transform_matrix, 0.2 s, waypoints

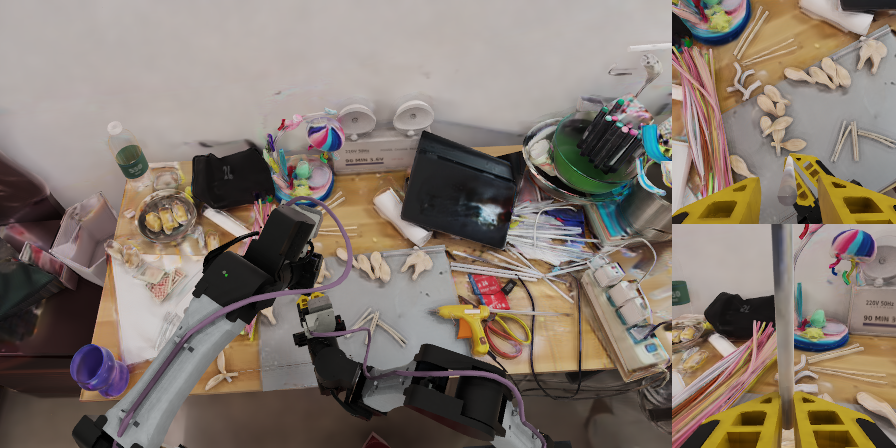R 321 81 133, 98 22 0, 22 -98 0, 5. L 325 89 296, 54 -25 -80, -40 -92 1, 30. Camera -49 50 1061, 50 -3 -87, -6 -100 0
right matrix: 0.004 0.222 0.975 0.321 0.004 -0.975 0.222 0.081 1.000 0.003 -0.005 0.133; gripper: 0.005
left matrix: 0.739 -0.401 0.541 0.325 -0.315 -0.916 -0.248 0.089 0.595 0.013 -0.803 0.296; gripper: 0.030

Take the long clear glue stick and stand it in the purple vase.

right matrix: 0.004 0.222 0.975 0.322 0.004 -0.975 0.222 0.081 1.000 0.003 -0.005 0.134; gripper: 0.000
left matrix: 0.731 -0.421 0.537 0.336 -0.324 -0.907 -0.270 0.082 0.600 0.023 -0.800 0.298
